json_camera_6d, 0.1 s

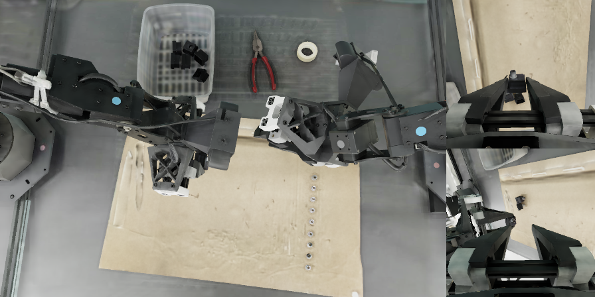R 71 -20 600, -60 -2 80, 74 37 56, 27. L -38 22 667, 38 34 86, -16 94 -30, 25. Camera 788, -4 -24 -97
{"right": {"position": [0.071, -0.020, 0.600], "rotation": [0.304, -0.929, 0.210, 0.739, 0.369, 0.564], "gripper": 0.027}, "left": {"position": [-0.038, 0.022, 0.667], "rotation": [0.910, 0.019, -0.413, -0.157, 0.940, -0.304], "gripper": 0.025}}

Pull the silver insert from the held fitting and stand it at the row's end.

{"right": {"position": [0.039, -0.029, 0.580], "rotation": [0.288, -0.934, 0.209, 0.641, 0.351, 0.683], "gripper": 0.028}, "left": {"position": [-0.006, -0.023, 0.619], "rotation": [0.691, 0.021, -0.722, -0.270, 0.935, -0.231], "gripper": 0.000}}
